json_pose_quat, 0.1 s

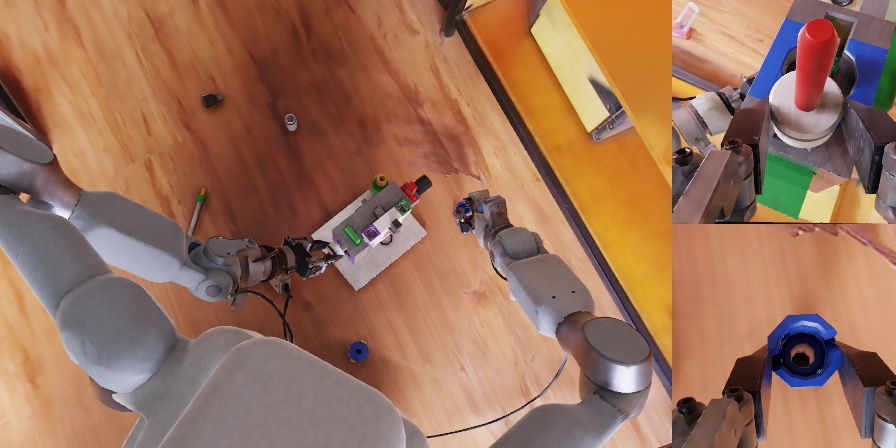R 565 -121 55, 37 36 -86, 69 -72 0, 34. L 293 97 260, 54 -52 -66, 37 85 -37, 36. Camera 122 3 1427, 19 10 -98, 46 -89 0
{"right": {"position": [0.565, -0.121, 0.055], "rotation": [0.101, -0.894, -0.359, -0.247], "gripper": 0.034}, "left": {"position": [0.293, 0.097, 0.260], "rotation": [0.328, 0.114, 0.905, -0.247], "gripper": 0.036}}

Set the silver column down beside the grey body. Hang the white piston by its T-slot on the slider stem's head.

{"right": {"gripper": 0.000}, "left": {"position": [0.292, 0.097, 0.258], "gripper": 0.000}}
